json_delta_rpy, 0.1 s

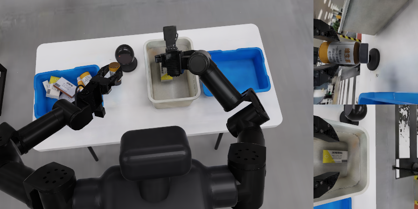R 581 -106 216, 57 0 -82, 0 -100 0, 69. L 568 136 179, 79 -39 -47, 35 92 -17, 49. Camera -43 -14 1296, 35 -2 -94, -10 -100 -2

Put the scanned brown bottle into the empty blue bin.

{"right": {"position": {"x": -0.1, "y": -1.8, "z": -0.3}}, "left": {"position": {"x": 4.2, "y": -7.3, "z": -1.8}, "rotation": {"roll": 0.6, "pitch": -2.6, "yaw": -0.3}, "grip": 0.06}}
